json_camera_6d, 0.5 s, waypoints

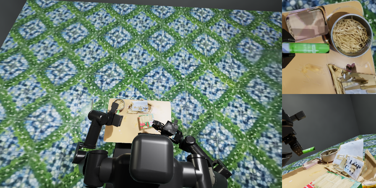R 105 240 1141, -84 -41 34, -3 68 73, 42. L -223 214 1234, 6 14 99, 96 28 -9, 18. Camera 1335, 2 -39 -92
{"right": {"position": [0.105, 0.240, 1.141], "rotation": [0.536, -0.607, 0.586, -0.032, 0.680, 0.733], "gripper": 0.042}, "left": {"position": [-0.223, 0.214, 1.234], "rotation": [0.290, -0.950, 0.117, 0.955, 0.280, -0.093], "gripper": 0.018}}

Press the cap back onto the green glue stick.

{"right": {"position": [0.105, 0.240, 1.140], "rotation": [0.536, -0.608, 0.586, -0.032, 0.679, 0.734], "gripper": 0.044}, "left": {"position": [-0.274, 0.223, 1.290], "rotation": [-0.006, -0.991, 0.131, 1.000, -0.003, 0.023], "gripper": 0.000}}
